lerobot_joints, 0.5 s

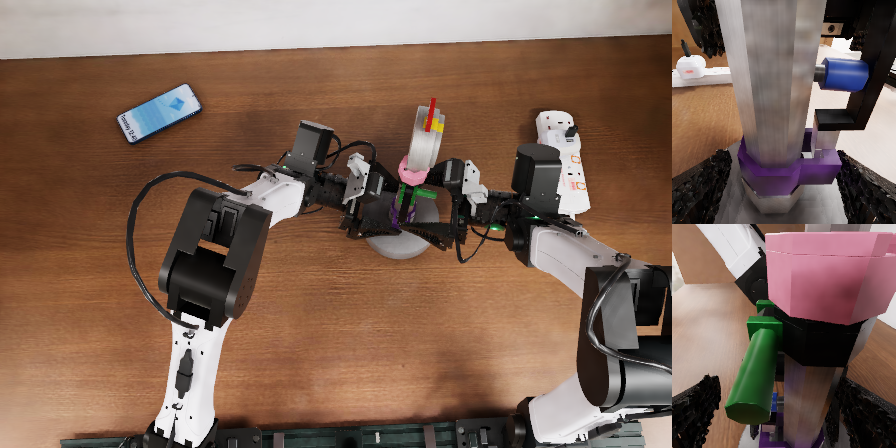R joints -2 101 45 15 -75 -39, 352 -96 149, 23 96 -17, 97 -24 0, 78. L joints -23 136 84 -3 77 54, 369 -85 71, -26 -95 -19, -96 27 1, 76. Camera 33 24 906, 35 0 -94, -4 -100 -1
{"right_j1.pos": -2.1, "right_j2.pos": 100.6, "right_j3.pos": 44.8, "right_j4.pos": 15.5, "right_j5.pos": -74.9, "right_j6.pos": -39.1, "right_grip.pos": 83, "left_j1.pos": -23.5, "left_j2.pos": 136.2, "left_j3.pos": 83.6, "left_j4.pos": -3.1, "left_j5.pos": 76.6, "left_j6.pos": 54.3, "left_grip.pos": 81}

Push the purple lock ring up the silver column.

{"right_j1.pos": -2.1, "right_j2.pos": 100.5, "right_j3.pos": 45.5, "right_j4.pos": 15.5, "right_j5.pos": -73.2, "right_j6.pos": -38.5, "right_grip.pos": 83, "left_j1.pos": -23.5, "left_j2.pos": 133.9, "left_j3.pos": 81.6, "left_j4.pos": -2.2, "left_j5.pos": 75.7, "left_j6.pos": 53.1, "left_grip.pos": 81}
